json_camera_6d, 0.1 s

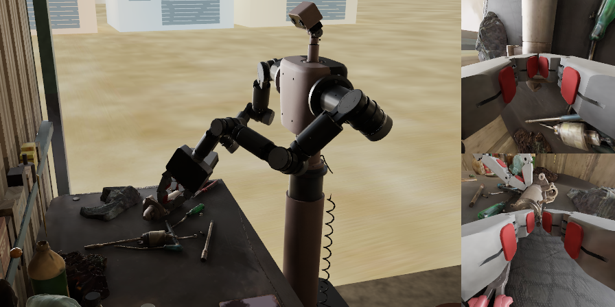R -216 160 1960, -38 61 -69, -91 -15 38, 22. L -249 193 1809, -51 67 54, 72 68 -17, 11. Base. Camera 856, 0 -94 -34
{"right": {"position": [-0.216, 0.160, 1.960], "rotation": [-0.134, -0.775, -0.617, -0.913, -0.145, 0.380], "gripper": 0.022}, "left": {"position": [-0.249, 0.193, 1.809], "rotation": [0.482, -0.305, 0.821, 0.716, 0.677, -0.169], "gripper": 0.011}, "base": [0.000, 0.000, 0.000]}

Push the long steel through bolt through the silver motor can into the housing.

{"right": {"position": [-0.214, 0.161, 1.963], "rotation": [-0.113, -0.804, -0.584, -0.913, -0.149, 0.380], "gripper": 0.024}, "left": {"position": [-0.249, 0.195, 1.810], "rotation": [0.481, -0.305, 0.822, 0.720, 0.672, -0.172], "gripper": 0.011}, "base": [0.000, 0.000, 0.000]}
